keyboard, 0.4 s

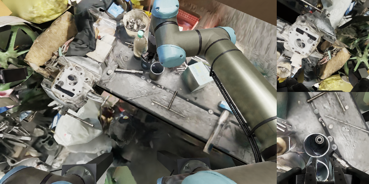R 92 662 355, 0 100 0, -83 0 -56, 28. L -329 389 163, -2 87 49, -100 1 -6, 87. Camera 815, 3 96 28, 100 -3 0

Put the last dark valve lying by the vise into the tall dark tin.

R> a98 f10 w9 q24 x27
